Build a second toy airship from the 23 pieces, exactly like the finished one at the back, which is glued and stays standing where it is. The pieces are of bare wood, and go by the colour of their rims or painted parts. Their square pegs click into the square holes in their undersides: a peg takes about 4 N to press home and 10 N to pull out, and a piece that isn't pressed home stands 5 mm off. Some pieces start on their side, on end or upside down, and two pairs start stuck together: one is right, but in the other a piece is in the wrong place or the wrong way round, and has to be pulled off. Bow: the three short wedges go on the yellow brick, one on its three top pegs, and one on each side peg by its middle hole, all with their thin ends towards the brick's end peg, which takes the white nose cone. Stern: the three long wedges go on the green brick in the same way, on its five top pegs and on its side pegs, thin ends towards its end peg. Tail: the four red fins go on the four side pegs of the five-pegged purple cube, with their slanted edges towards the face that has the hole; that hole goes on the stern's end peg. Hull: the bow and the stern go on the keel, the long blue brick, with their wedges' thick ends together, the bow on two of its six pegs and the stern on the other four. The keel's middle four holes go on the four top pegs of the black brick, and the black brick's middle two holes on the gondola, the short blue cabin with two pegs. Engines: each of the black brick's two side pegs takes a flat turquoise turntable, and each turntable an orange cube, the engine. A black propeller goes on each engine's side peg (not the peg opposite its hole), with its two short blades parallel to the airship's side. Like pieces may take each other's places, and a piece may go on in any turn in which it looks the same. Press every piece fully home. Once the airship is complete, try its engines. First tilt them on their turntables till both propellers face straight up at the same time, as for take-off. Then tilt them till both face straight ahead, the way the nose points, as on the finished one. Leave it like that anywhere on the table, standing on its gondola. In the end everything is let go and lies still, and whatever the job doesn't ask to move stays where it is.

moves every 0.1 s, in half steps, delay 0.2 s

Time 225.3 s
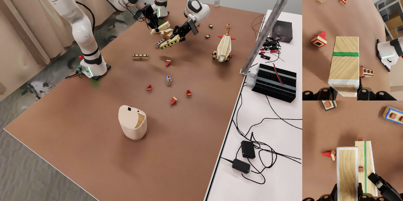C551 R512654537550586487529497596032e390541496 L536680542423543453445418514032e572581669

R544502498498502493490 L504446485496492512490
R538494499499504492490 L510452487497492510490
R533486500499504492490 L513456490497492510490
R529484502499504492490 L513458490497492510490
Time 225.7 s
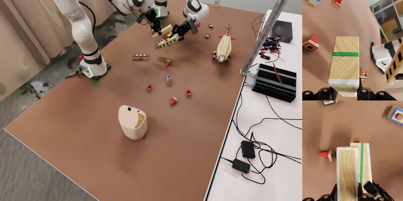C551 R516660537549586487525501597032e398541498 L534676541422540452447416515032e572581669

R527482500499504492490 L513458490497492510490
R527482500500504493490 L513458490497492510490
R527482500500504493490 L510464493498494509490
R527482500500504493490 L508474496498496506490
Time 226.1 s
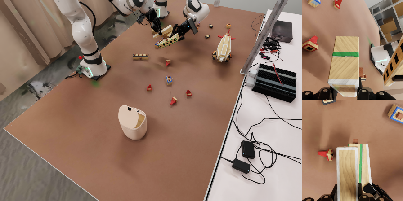C551 R516660537549586486525501597032e399541498 L534675540422539451449416515032e572581669

R523486500499504494490 L503488500
R516492499
R508498499 L496504502
R502502497 L495506504
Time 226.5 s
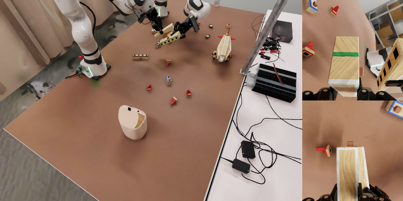C551 R519658538551585486526500597032e400541498 L536670539422536448451414515032e572580671

R499502494 L495506504
R498500496 L496506502
R498498496 L497506500
hold
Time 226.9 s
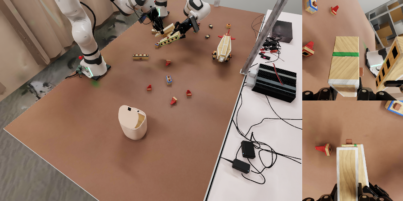C551 R520658538551585486527500596032e401541499 L536670539422535448451414515032e572580671

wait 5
R500506503497500500490
R502514504496502502490
R508522503
R514530505
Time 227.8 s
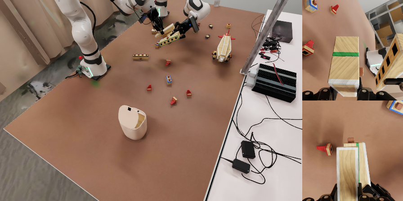C551 R520658537551585485527501596032e401541499 L535671540422535449451414515032e572580671

R517534508
R517534508
R516530505
R515524504
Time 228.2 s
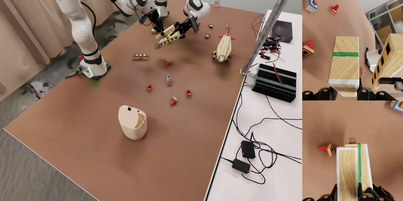C551 R521661536551584483528503596032e403542499 L535671540422535449451414515032e572580671

R514520501
R513516502
R510516503
R509514504
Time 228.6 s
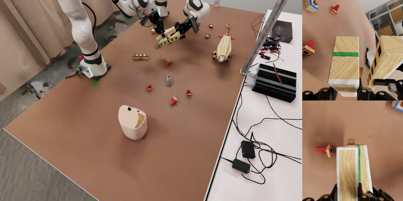C551 R522664536550585482528504596032e407542500 L535671540422536449451414515032e572580671

R509514504
R509514504
R508514503
R508514503
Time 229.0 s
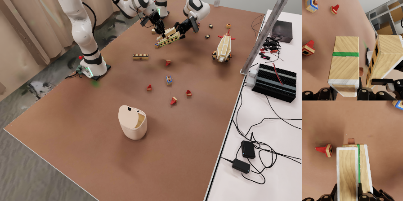C551 R523664536550584482528504596032e408543500 L535671540422536449451414515032e572580671

R506514505
R508512506
R508512506
R508512506
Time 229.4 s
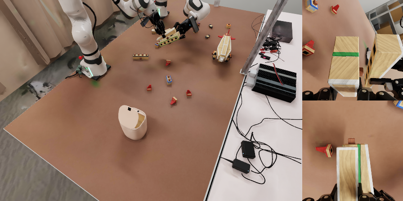C551 R523665536550584481528504596032e408543500 L535671540422536449451414515032e572580671

R508512506
R506512505
R505510504
R503506502
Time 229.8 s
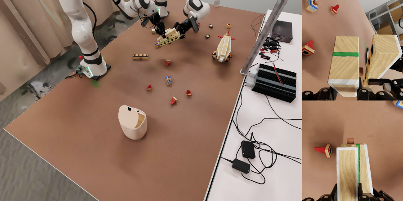C551 R524666536550585482528503596032e409543501 L535671540422536449451414515032e572580671

hold
R500500503
R500500500
hold
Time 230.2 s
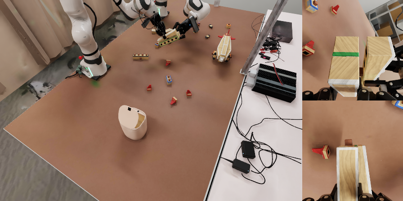C551 R524667536550585483528502596032e411543501 L535671539422536448451414515032e572580671

R500504500
R503508500
R503508500
R503506500
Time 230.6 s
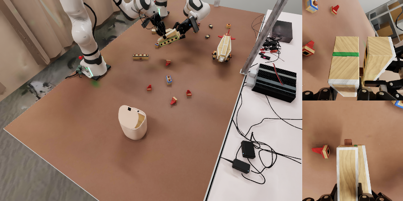C551 R525667536550585483528502596032e411543501 L535671539422536448451414515032e572580671

R502504501
hold
hold
hold
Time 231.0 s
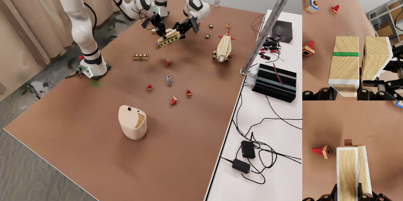C551 R525668536550585483528502596032e412544501 L535671539422536448451414515032e572580671

R506510499500498500490
R511522496501496498490
R516532495
R518538493504496498490
R519544492 L496494502
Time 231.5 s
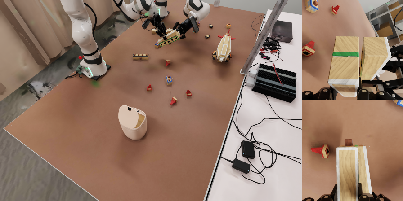C551 R526669536551584484527502596032e413544501 L536671539422536448451414514032e572580671

R520548490503498500490 L493490502
R521550488 L493488502
R521556488502498501490 L488484503
R515550486 L482480501
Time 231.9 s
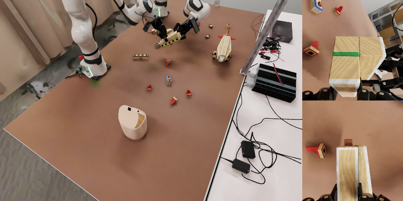C551 R528672535554583486525500597032e417545501 L537673539423537447450415513032e573581670

R511546486 L477478500
R507542488500502507490 L474474501499506504490
R504540488500502507490 L472472501499506504490
R493516492498504509490 L472470501499506504490
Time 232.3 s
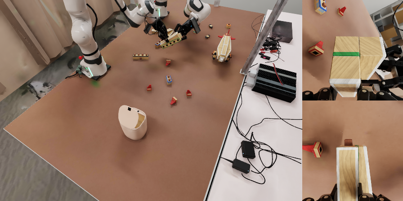C551 R530674535556582488523498597032e419546501 L539675540424538447449415513032e573581670

R482494497497506510490 L472470501499506504490
R472472501495508514490 L472470501499506504490
R464452505493508512490 L472472501499506504490
R461444506491506508490 L474474501499506504490
R462444507492502507490 L479482502
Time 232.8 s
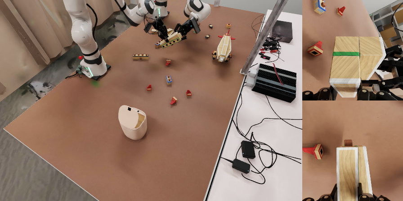C551 R529673536552584486526499596032e418545501 L538674539424537447449415513032e573581670

R471454508495500504490 L486492502
R478464509 L492500504
R488482509498496499490 L498508506
R498498506500494500490 L501510506
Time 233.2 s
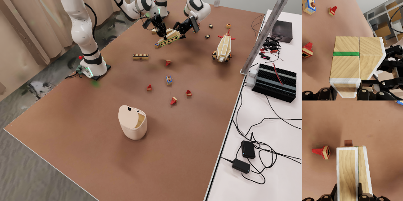C551 R526669535549585482530503595032e413544501 L535670539421534449452414517032e572581670

R498498506500494500490 L502510507504498498490
R498498506500494500490 L502510507504498498490
R498498506 L502510507
R498496506 L502510507
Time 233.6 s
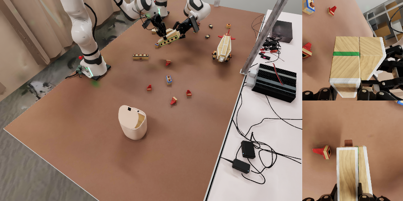C551 R525668535549585482530503595032e413544501 L535670539421534449452414517032e572580670

R498496506 L502508504
R499494504 L502506504
R499492504 L503506502
R499492504 L503504502
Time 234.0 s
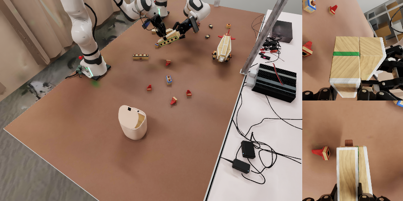C551 R525669536549585483529502596032e413544501 L535670539421534449452414515032e572580670

R499492504 L503504502
R500492503 L503504502
R500492503 L504504501
R500492503 L504504501
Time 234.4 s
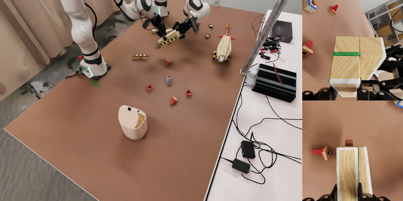C551 R525669536549585483528503596032e413544501 L535670539422535449452414515032e572580671

R500492503 L504504501
R500492503 L504504501
R500492503 L504504501
R500492503 L504504501
R502498501 L504504501
R503504500 L504504501
R503504500501500498514 L504504501
R503504500501500498512 L504504501
R503504500501500498512 L504504501
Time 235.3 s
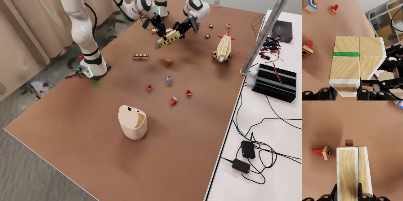C551 R525669536549585483527503596032e413544501 L535671540422535449451414515032e572580671

R502506497500500500506
R497514488 L498494499
R496516485 L497490498
R496516485 L497490498
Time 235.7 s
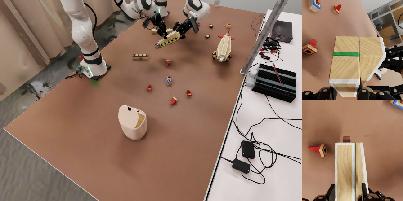C551 R526667538551585485525502597044e413544501 L536672540423537448450414513032e572580671

R496516485 L497490498
R495516486 L497490498
R494516491 L497490498
R495516494 L500490497
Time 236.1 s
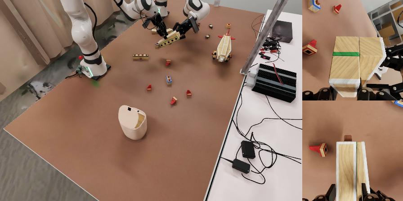C551 R526668537551585485526502597044e413544501 L536672540423537448450415514032e572580671

R496510495 L501492496
R498506496 L502494497
R494490501 L502498497
R489478504
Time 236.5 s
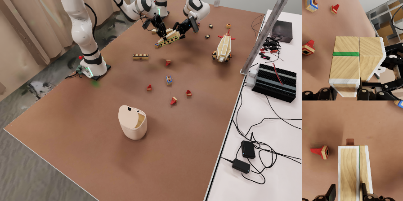C551 R526670536550585484526503596044e414544501 L535671540422536449451414515032e572580671

R474454511
R462432514
R444414541511518498505
R431404566520534500505
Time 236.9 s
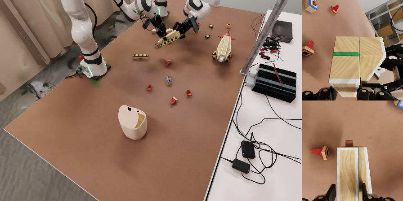C551 R525669536549586484527502596044e412544501 L535671540422536449451414515032e572580671

R431422586530552500500
R439444594539566502500
R456468595544576501500
R472484597545582504500
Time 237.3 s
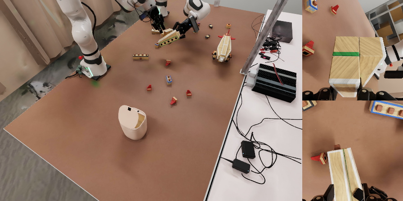C551 R518658545547587484544492589049e403542501 L535671540422536449451414515032e572580671

R483492600545584504500
R487500610545584506500
R488508619544586508500
R489512622542586511500
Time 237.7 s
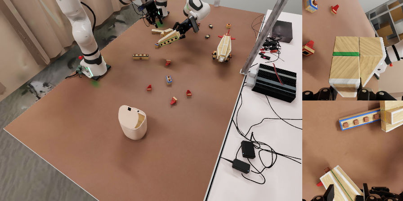C551 R513655557542590486576474560049e402542503 L535671540422536449451414515032e572580671

R489514624540588513500
R490516627540588513500
R490518627538588513500
R490518627535588514500
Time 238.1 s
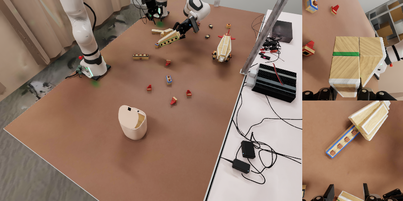C551 R511656572534593488593468515049e409544507 L536671539422536449451414515032e572580671

R487518628534590515500
R487520628534590515500
R487520628531590516500
R486522625528590516500
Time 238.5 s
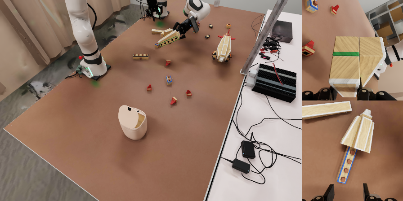C551 R509659587526596490590472466049e419548513 L536671539422536449451414515032e572580671

R486524625526592519500
R488524623524592518500
R490528620521592518500
R490530617520592520500
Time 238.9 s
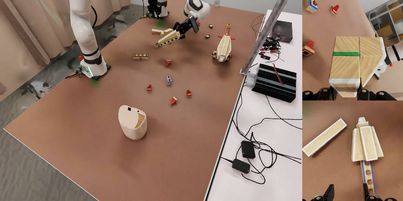C551 R508663602518598493565483426049e427553519 L535671539422536449451414515032e572580671

R490534617517592520500
R490538617517592520500
R491556608513576520500
R491570598510560517500
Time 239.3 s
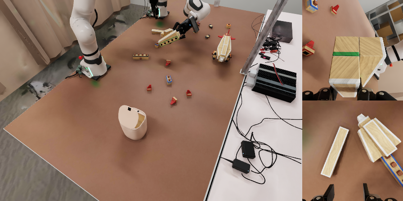C551 R506668616509600496523494403049e434561527 L535671539422536449451414515032e572580671

R493568572506538512500
R494560551506520509500
R495538536505510506500
R497520530506506505500
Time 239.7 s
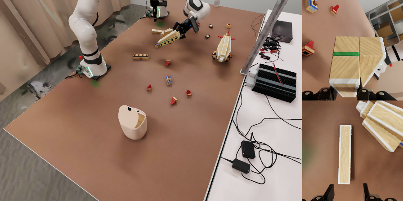C551 R506678625502600497494497400049e439569534 L535671539422536449451414515032e572580671

R497504528508504503500
R496496529508504503500
R493492530506502502500
R493494530506502502500
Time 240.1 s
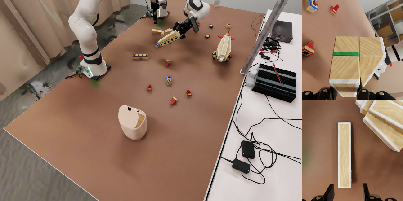C551 R506683626501600497492497400049e441573536 L535671539422536449451414515032e572580671

R491494528506502502500
R492494527506502502500
R495496524506502502500
R498498516
R501500508
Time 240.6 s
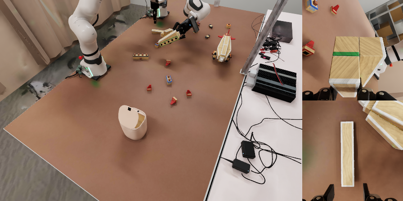C551 R505683628501600498491498400049e441573537 L535671539422536449451414515032e572580671

hold
hold
hold
hold
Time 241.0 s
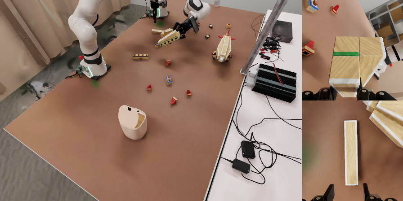C551 R505682630500600500490500400049e441573537 L535671539422536449451414515032e572580671

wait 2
R506506499
R514514498
R536534495
R558550493
R576580492
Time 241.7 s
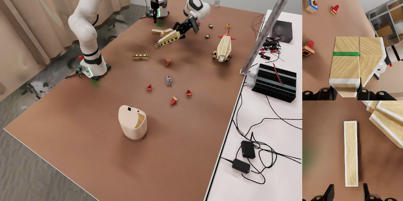C551 R506683630500600500490500401049e442574538 L535671539422536449451414515032e572580671

R585602494
R564606498
R542602501
R522576504
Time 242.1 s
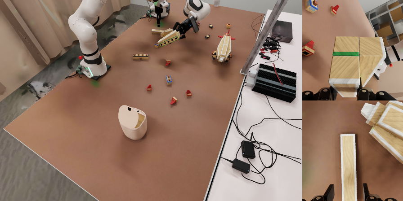C551 R515694628500600499489499401049e446582540 L535671539422536449451414515032e572580671

R512550504
R510528503
R510516500
R508506499
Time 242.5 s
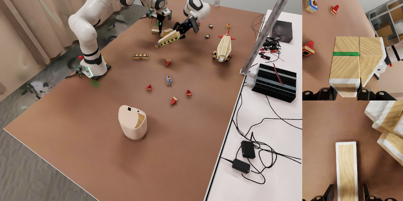C551 R518707628499600500489500401049e450591542 L535671539422536449451414515032e572580671

R507502498
R507500498
R507500498
R507500498
